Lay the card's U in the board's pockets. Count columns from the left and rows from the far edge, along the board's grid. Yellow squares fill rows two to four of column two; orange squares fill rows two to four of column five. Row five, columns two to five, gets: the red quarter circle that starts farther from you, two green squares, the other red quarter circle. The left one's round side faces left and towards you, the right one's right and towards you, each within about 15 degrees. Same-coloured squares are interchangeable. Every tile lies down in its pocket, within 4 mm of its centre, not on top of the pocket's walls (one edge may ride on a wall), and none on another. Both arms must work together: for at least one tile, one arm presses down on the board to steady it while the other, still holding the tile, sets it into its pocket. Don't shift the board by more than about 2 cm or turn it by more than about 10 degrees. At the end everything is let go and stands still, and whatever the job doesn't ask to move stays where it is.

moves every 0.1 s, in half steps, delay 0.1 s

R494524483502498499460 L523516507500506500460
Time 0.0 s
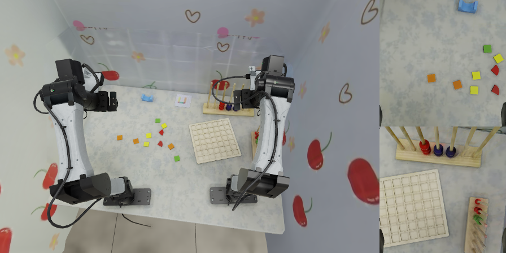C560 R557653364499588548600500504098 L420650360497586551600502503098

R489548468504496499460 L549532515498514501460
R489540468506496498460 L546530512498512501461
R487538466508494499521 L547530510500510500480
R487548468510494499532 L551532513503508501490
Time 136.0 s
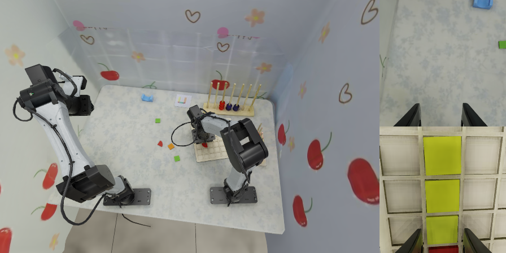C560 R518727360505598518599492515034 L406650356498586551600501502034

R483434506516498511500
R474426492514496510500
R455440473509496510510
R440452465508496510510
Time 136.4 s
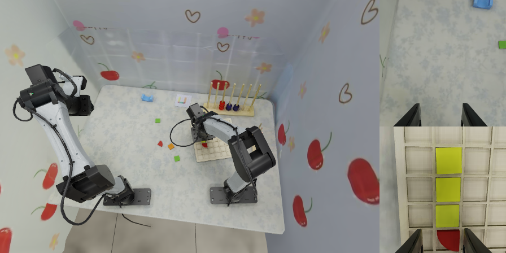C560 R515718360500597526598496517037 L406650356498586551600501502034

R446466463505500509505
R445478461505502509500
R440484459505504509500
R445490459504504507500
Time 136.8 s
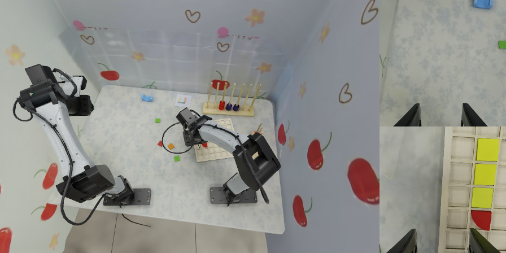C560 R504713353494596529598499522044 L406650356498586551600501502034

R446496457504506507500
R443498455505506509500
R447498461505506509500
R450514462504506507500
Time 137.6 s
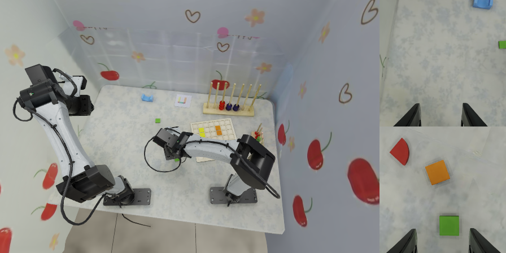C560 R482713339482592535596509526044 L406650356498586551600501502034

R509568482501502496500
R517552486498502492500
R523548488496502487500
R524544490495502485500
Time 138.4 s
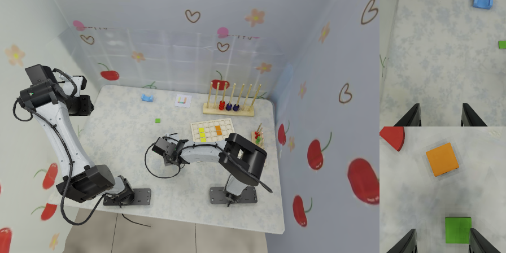C560 R481722337483592536596508525044 L406650356498586551600501502034

R523534493494500487500
R523532493494500487500
R523534493494500487500
R523536493494500487500
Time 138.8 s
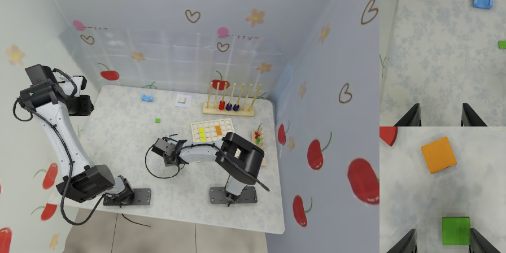C560 R482724336485593535597506525044 L406650356498586551600501502034

R523532493496500487500
R521528493496500489500
R521524493497500490500
R519522494497500490500
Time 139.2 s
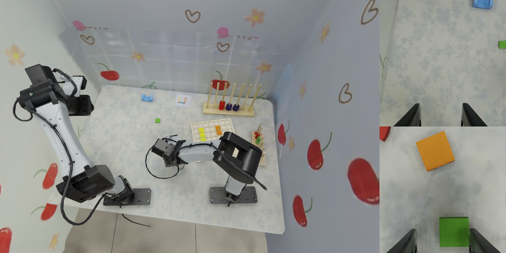C560 R482726336487593534597505525044 L406650356498586551600501502034

R519522494497500490500
R519522494497500490500
R517520494498500492500
R511512496
R506504498
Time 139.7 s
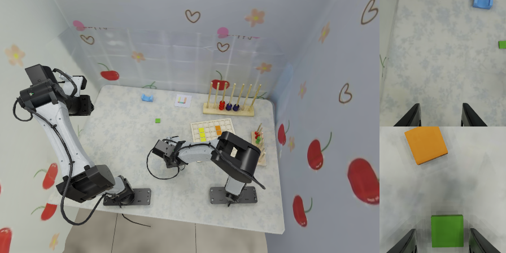C560 R484728335490594533597502525044 L406650356498586551600501502034

hold
hold
R502500499500500500475
R502500499500500500475
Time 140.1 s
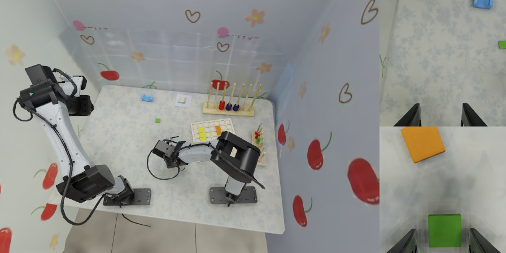C560 R485728335490594533597501525038 L406650356498586551600501502034

R500500500500500500487
R500500500500500500494
R500500500500500500494
R500500500500500500494
R493478504502500508504
R485454507508500516500
R496430512504502513500
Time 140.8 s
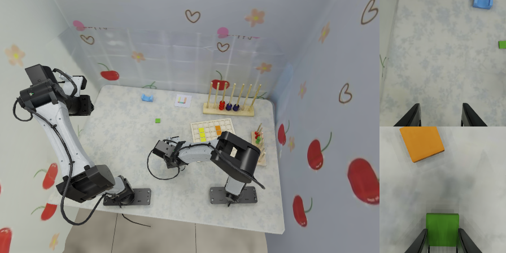C560 R485728335490594533597502525024 L406650356498586551600501502034

R509414514502504506500
R527420525499504503500
R533422542502506508500
R536432541501504508500
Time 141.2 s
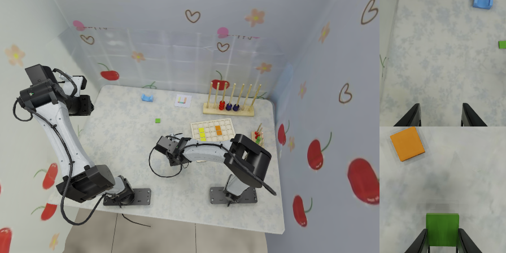C560 R491720336493594532598499522024 L406650356498586551600501502034

R542450537500500506500
R548462537498498507500
R551472534497496505500
R560482529496496501500
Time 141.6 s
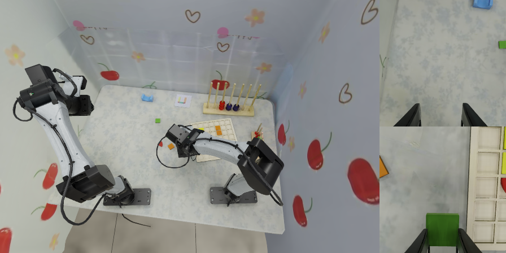C560 R500714343495594533599499517024 L406650356498586551600501502034

R569492524493494498500
R568494522493494498500
R566494522493494498500
R568494522493492498500
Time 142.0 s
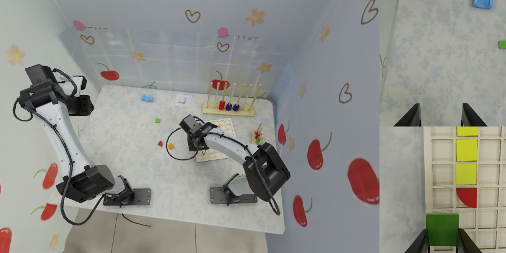C560 R513713348499595531599496514024 L406650356498586551600501502034

R566496521494492500500
R563506519496492499500
R559516521496492499500
R556520522496492499500
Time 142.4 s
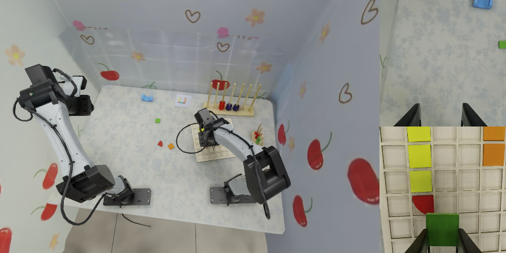C560 R526714352503596528599493513024 L406650356498586551600501502034

R532514515496492501500
R517526507494492502500
R508532504494494502500
R509536503494498502500
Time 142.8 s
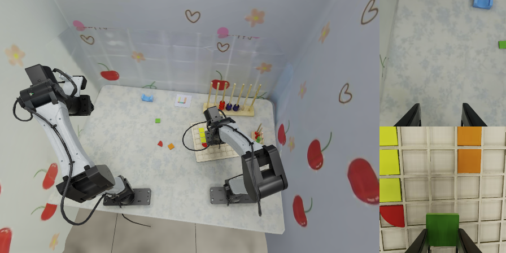C560 R532718355505596527599491514024 L406650356498586551600501502034

R509530501
R504524501494500502500
R501520496492500501500
R501518496490500501500
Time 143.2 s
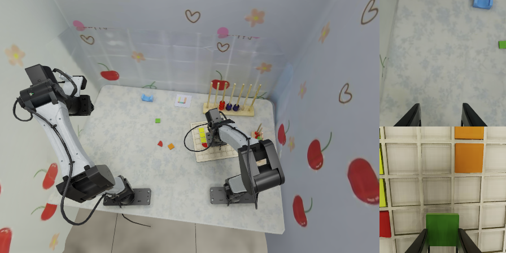C560 R534723355507597524598490514024 L406650356498586551600501502034

R499510498495500504500
R497508499495500504500
R497508499495500504500
R499510498494500502500
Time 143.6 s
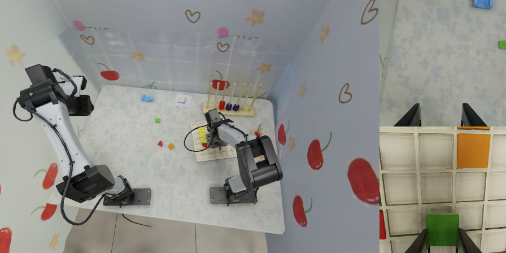C560 R534725354508598521598489515024 L406650356498586551600501502034

R497510499495500504500
R498504501
hold
hold
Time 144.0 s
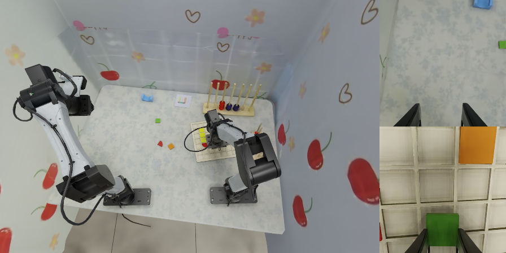C560 R535726353509598518598489515024 L406650356498586551600501502034

hold
R497500503
R496500501
R494500502
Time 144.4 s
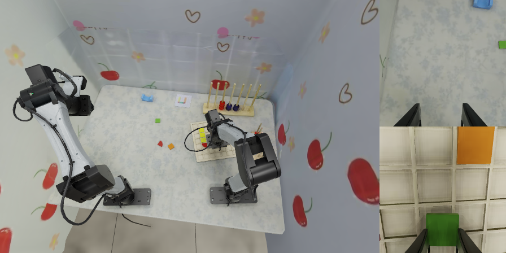C560 R535726353508598518598489515024 L406650356498586551600501502034

R496500501
hold
hold
hold
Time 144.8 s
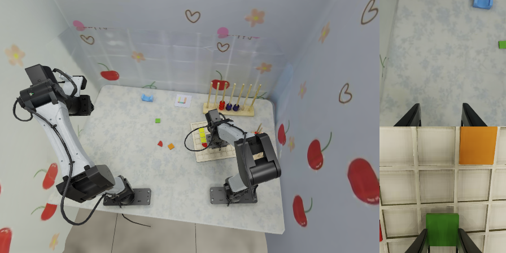C560 R535727353507598518598490515024 L406650356498586551600501502034

hold
R496500506502498499500
R492500507502496499500
R488500508502496499500
R486498509504496501500
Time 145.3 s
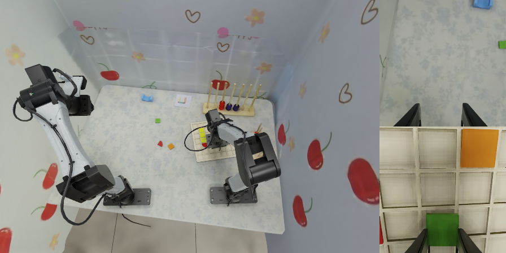C560 R534727354507598518598491515024 L406650356498586551600501502034

R486498509
R489498506
R490498503
R490498503
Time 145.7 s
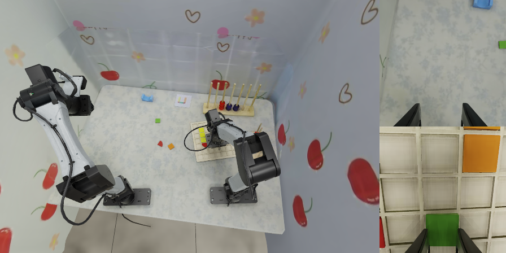C560 R534727355506598519598491515024 L406650356498586551600501502034

R490498503
R490498503
R492498502
R494498502
R496496501
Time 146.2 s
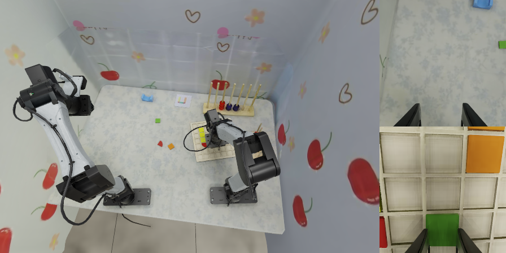C560 R533727355506598520598491516024 L406650356498586551600501502034

R499496503
R499498503
hold
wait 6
R499498503500500500514
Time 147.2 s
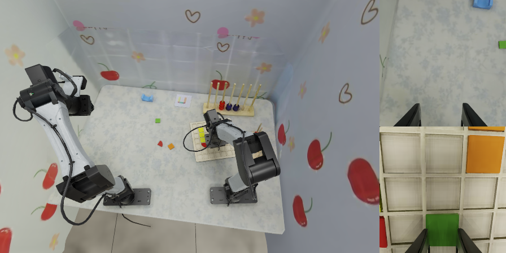C560 R533727355506598520598491516024 L406650356498586551600501502034

R499498503500500500510
R501498502500500500505
hold
hold
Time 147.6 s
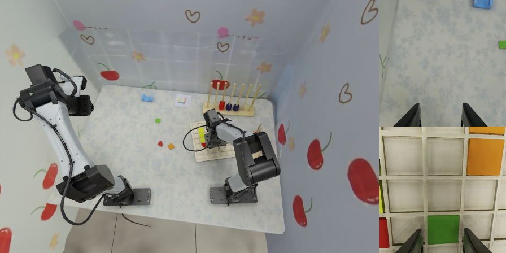C560 R532727355506598520598491517034 L406650356498586551600501502034

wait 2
R499478509509500503500
R495454516519500506500
R480432515520510508500
R466418511516518510500
R442436509509524510510
R430452506509528508510
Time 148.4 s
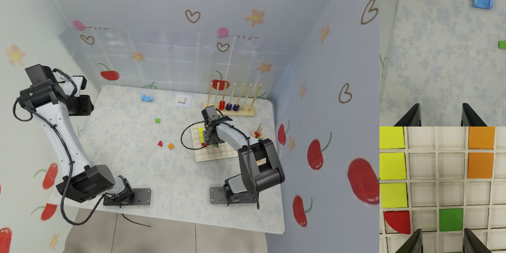C560 R528718356502597526599494513036 L406650356498586551600501502034

R430468504506530506505
R431484502505532503500
R431494502505534503500
R431498502505532503500
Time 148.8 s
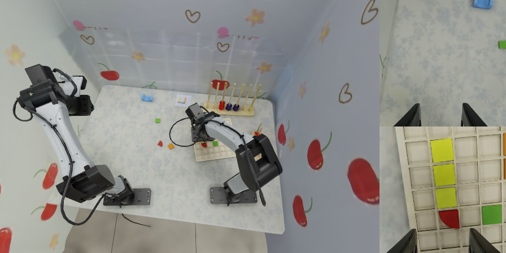C560 R514712357501596527600498504043 L406650356498586551600501502034

R432498503505534503500
R430498504506534500500
R430498504506532500500
R430498504507532502500
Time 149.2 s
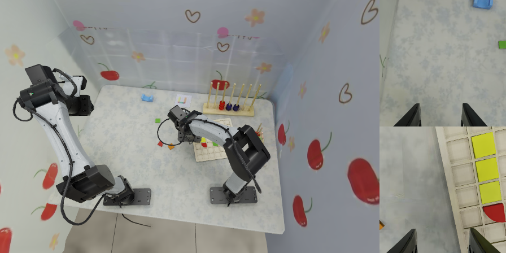C560 R499713356502596527600500493043 L406650356498586551600501502034

R430498504507532502500
R430498504509532501500
R428500505509530501500
R428500505509530501500
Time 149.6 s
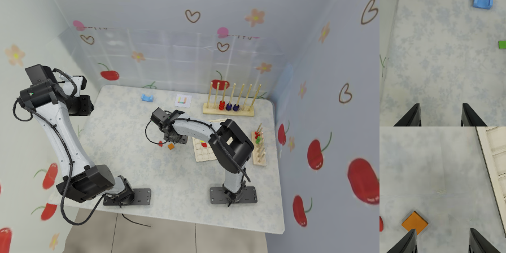C560 R485713356503596528598502481043 L406650356498586551600501502034

R430500506509530501500
R430510506508530499500
R430522506508530499500
R435530507510528499500
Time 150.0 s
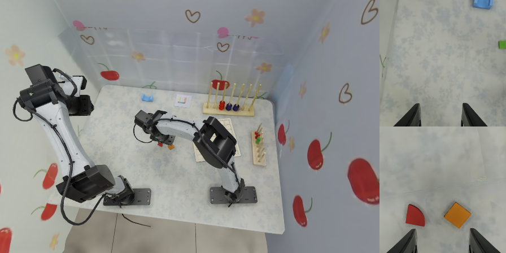C560 R471713355505596528595504469043 L406650356498586551600501502034

R455540504510528499500
R475542506510528499500
R490542508510526499500
R493530511510520499500
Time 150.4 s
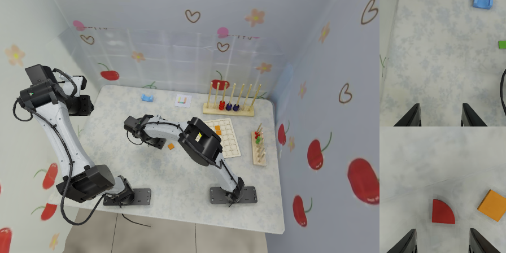C560 R463720355508595529591505458043 L406650356498586551600501502034

R499524509507512496500
R504520507506506494500
R506518506506502492500
R508518506506502492500
